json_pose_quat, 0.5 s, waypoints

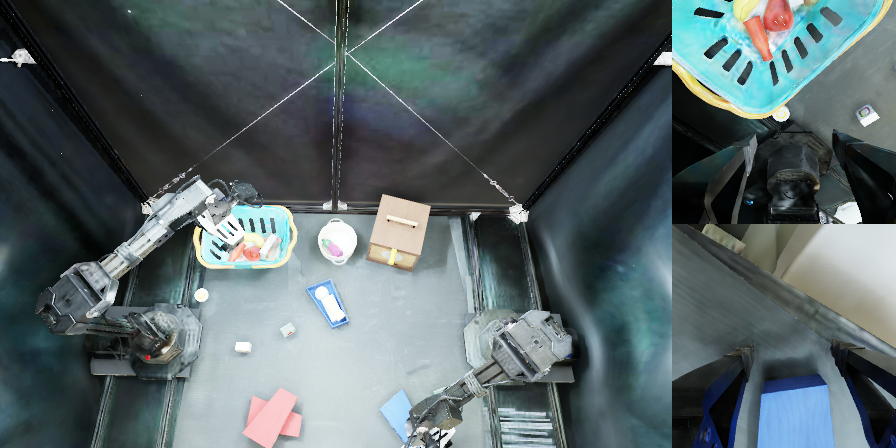R -278 -245 20, -40 -25 -88, -55 83 1, 61. L 205 285 252, -4 2 -100, -66 -75 1, 62. Camera -222 7 1252, 43 -1 -90, 1 -100 2
{"right": {"position": [-0.278, -0.245, 0.020], "rotation": [0.235, 0.282, -0.928, 0.065], "gripper": 0.061}, "left": {"position": [0.205, 0.285, 0.252], "rotation": [0.003, -0.936, 0.351, 0.020], "gripper": 0.062}}

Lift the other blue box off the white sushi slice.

{"right": {"position": [-0.242, -0.222, 0.016], "rotation": [0.233, 0.277, -0.930, 0.068]}, "left": {"position": [0.204, 0.285, 0.252], "rotation": [0.003, -0.936, 0.352, 0.021]}}
